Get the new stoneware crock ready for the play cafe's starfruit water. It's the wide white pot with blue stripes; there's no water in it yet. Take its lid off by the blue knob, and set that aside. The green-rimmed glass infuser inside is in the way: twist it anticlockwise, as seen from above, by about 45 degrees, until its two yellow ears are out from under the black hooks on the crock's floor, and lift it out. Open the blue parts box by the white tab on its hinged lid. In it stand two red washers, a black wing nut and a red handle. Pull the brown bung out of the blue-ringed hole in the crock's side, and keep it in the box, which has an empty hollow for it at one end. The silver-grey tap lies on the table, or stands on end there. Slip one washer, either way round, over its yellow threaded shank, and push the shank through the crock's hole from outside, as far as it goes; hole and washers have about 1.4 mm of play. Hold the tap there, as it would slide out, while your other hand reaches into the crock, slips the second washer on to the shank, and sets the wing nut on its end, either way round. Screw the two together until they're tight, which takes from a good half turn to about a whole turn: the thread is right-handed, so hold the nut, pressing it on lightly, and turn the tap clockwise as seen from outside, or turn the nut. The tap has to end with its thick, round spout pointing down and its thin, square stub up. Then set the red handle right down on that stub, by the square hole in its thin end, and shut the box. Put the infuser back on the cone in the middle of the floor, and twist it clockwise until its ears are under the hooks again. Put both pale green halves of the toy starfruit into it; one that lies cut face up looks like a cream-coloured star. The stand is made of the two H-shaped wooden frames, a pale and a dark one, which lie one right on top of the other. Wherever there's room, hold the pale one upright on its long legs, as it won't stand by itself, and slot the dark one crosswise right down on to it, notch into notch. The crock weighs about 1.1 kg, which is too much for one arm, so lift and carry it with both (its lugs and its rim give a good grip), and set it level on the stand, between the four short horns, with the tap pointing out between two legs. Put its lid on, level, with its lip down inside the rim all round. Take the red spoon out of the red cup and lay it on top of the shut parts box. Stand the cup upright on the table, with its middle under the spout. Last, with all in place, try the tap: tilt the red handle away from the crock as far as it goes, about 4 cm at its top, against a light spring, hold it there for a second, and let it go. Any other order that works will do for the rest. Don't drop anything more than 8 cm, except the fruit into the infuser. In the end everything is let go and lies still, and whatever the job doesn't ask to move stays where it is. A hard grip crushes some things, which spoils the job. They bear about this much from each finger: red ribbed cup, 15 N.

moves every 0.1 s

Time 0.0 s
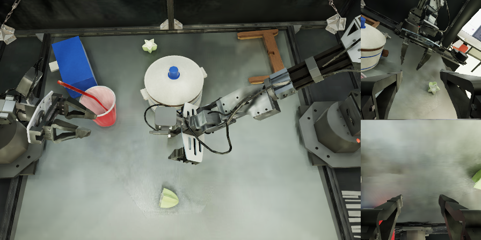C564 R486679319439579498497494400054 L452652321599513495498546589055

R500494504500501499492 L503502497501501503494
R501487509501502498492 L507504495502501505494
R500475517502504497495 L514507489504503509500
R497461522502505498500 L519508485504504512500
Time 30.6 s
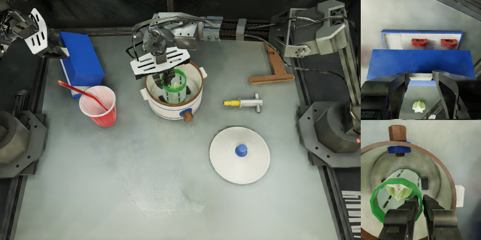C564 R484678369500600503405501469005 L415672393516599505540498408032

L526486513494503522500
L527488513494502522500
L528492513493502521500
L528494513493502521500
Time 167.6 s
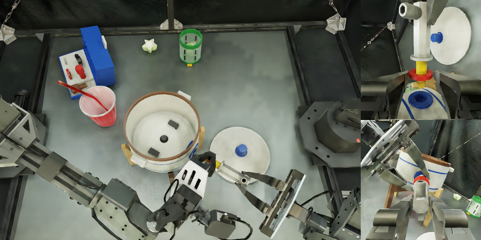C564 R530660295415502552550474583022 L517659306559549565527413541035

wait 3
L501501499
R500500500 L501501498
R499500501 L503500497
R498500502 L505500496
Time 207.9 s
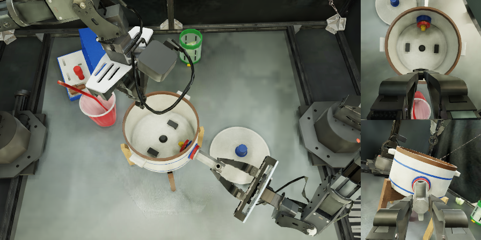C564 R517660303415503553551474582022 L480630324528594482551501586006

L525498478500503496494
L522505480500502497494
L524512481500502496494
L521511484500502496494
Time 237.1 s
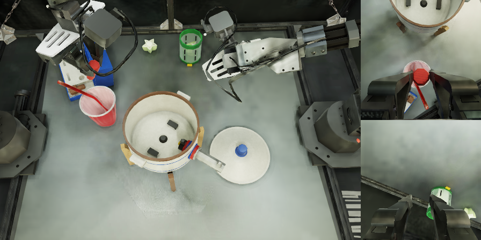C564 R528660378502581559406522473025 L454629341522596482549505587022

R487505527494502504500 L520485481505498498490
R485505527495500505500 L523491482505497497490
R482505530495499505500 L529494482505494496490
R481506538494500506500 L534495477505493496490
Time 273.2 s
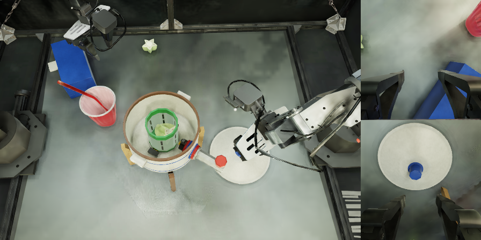C564 R534668322474592529419495442046 L441678394526593475558505581049

R506530504499498496500 L538503521508511507500
R506526504500498496500 L539502522509510507500
R506520504500499496500 L528498515507507503500
R505514504500500497500 L528497516508506502500
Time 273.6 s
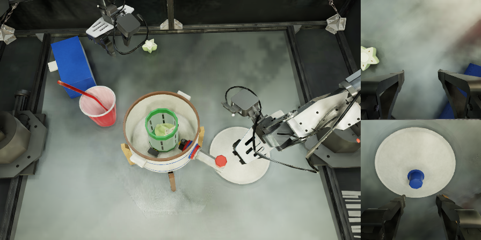C564 R534673322474593527420495440046 L451682399515596478566506575049

R505510505 L532498520510506503500
R505509505501501497500 L539500521511507504500
R505509505501501497500 L531496515509506502500
R505509505501501497500 L528494514508505501500
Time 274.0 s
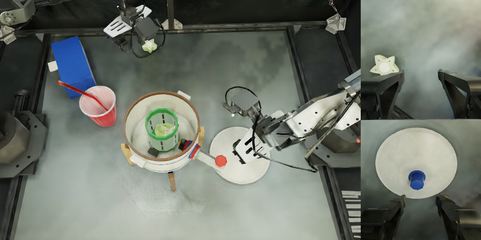C564 R535674322475593527420496440046 L461686405508598484571506570049

R504507503 L526494516509504501500
R502504502 L525493516509503501500
R501502500 L524492512508503500500
L521490511507503499500
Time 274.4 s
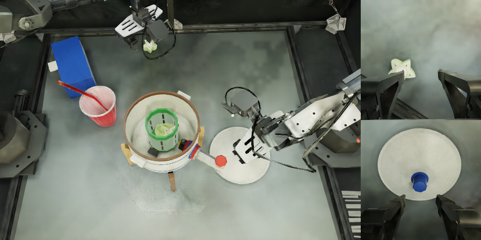C564 R536676323476593528420497440046 L467688409503599490573505568049

L516488509506502498500
L514488509506501498500
L513488508506501498500
L514488508505502498500
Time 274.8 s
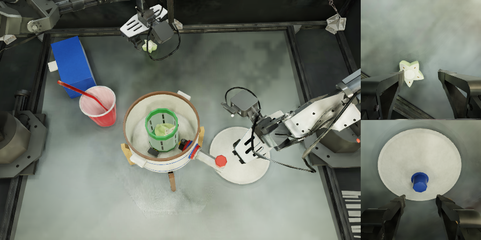C564 R536676323476593528420497441046 L469689411502600493574503567049

L514487508505502498500
L514487508506502498500
L512486507506501498500
L511485505505501498500
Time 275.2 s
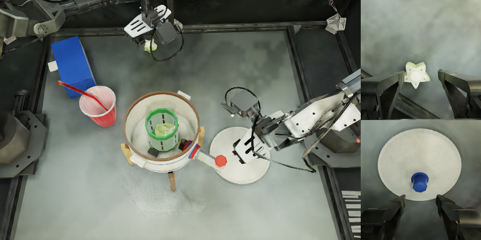C564 R536676323476593528420497440046 L471690412500600495575503567049

L508485504504501497500
L507485505503500497500
L507485504503500497500
L506485504503500497500
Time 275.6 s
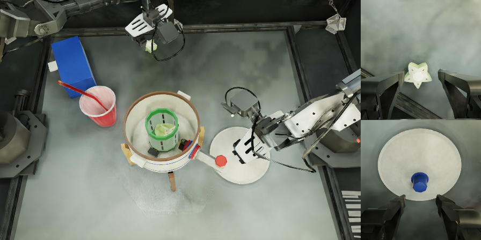C564 R536676323476593528420497440046 L472689413501600496575502567049

L505487503503501498500
L504488503502501498500
L503490501
L502492501
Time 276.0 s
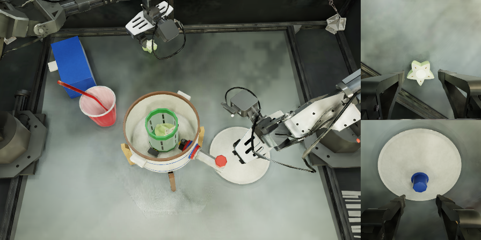C564 R536676323476593528420497440046 L473687414502600498575500566049

L501496501
hold
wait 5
R501504501 L499503500
R500507500 L500506500
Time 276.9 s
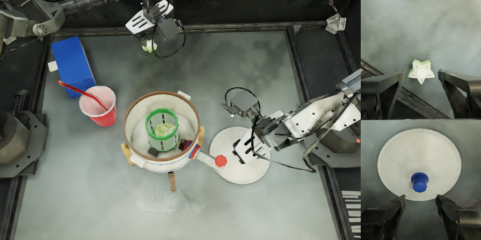C564 R536676323476593528420497440046 L473686414502600498575499566049

R501514501 L500512498
R500519501501500499500 L499518498
R501514501 L497516498
R501513501 L496519497
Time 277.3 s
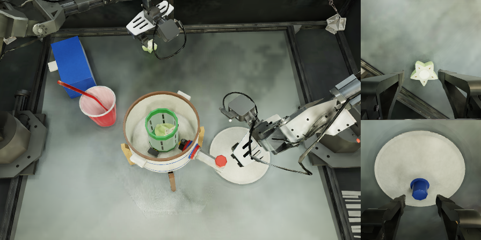C564 R535681323476593528421498439046 L474687415504600500575497566049

R501514501 L496522497
R501514500 L497523496
R501509500 L496520496498499503500
R502507501 L495520496498499503500
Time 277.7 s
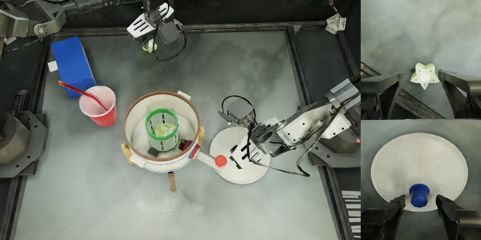C564 R535684323476593528421498439046 L474690415505600500575497566049

R501506501 L495521496498499503500
R502506501 L496523496498500503500
R501505500 L495522496498499503500
R502504501 L496521495498500503500
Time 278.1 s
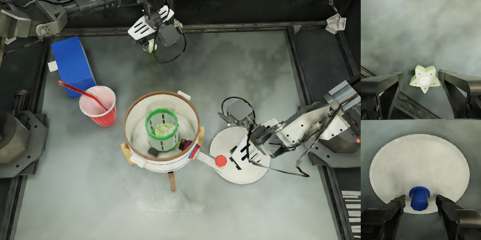C564 R535686323476593528421498439046 L475692415504600500575497566049

R502503501 L495520496
R502502501 L495519496498499503500
L495516496498499503500
L495515496498499503500
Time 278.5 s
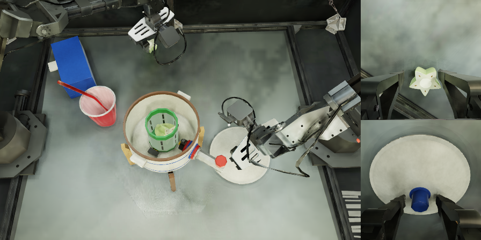C564 R535686323476593529420498439046 L475694415504600500575497566049

L495514495498500503500
L495514496498499503500
L495514495498500503500
L496511497
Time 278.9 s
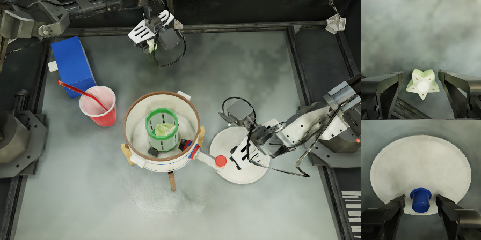C564 R536686323477593529420498440046 L474696414503600499575499566049

L498506498
L499503499
hold
hold
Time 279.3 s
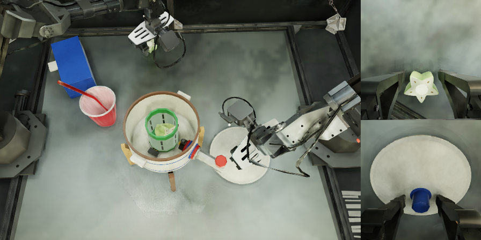C564 R536686323477593529420498440046 L473697414502600498575500566049

hold
hold
R500500500500500500460 L500500500500500500460
R500500500500500500460 L500500500500499500460
R500499500500500500468 L500500500500499500465
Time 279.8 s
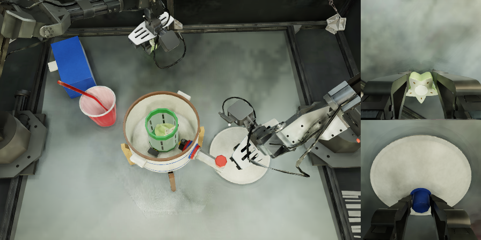C564 R536686323477593529420498440025 L473697413502600498575500566028

R500500500500500500476 L500500500500500500472
R500500500500500500476 L500500500500500500473
R500500500500500500476 L500500500500500500473
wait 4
L500495500
L500491500
L500483500
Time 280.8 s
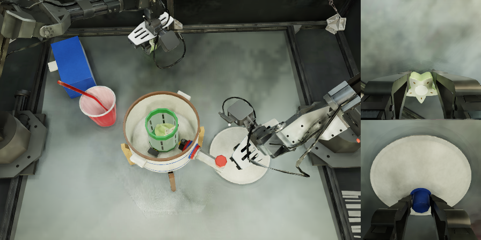C564 R536686323477593529420498440025 L473697413501600497575501566027

L502476500
L505465495502503499490
L506457488503505499490
L508448477505509500490
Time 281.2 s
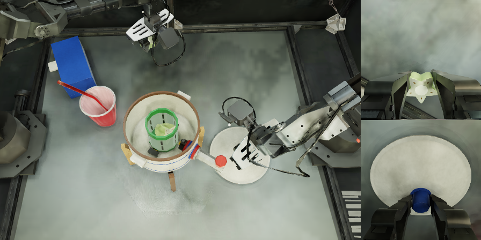C564 R536686323477593529420498440025 L473689410498600497577503564027

L509443469505512501490
L508441462505514502490
L507441460505515503490
L505440460505514503490
